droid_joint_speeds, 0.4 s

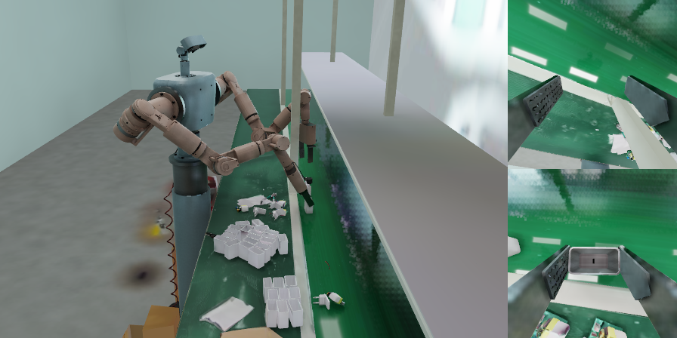R joints -45 113 52 -53 3 72 21, 542 80 52, 45 23 -86, 42 -91 -2, 56. L joints -128 -106 85 -105 24 137 -29, 440 422 130, 6 0 -100, 66 -75 4, 82. Camera 942 -1739 873, -32 88 -34, 94 34 0

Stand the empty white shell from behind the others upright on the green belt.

[0.01, 0.02, 0.00, 0.02, -0.01, 0.00, 0.01, 0.38, 0.00, 0.00, 0.00, 0.00, 0.00, 0.00, 0.00, 0.00]
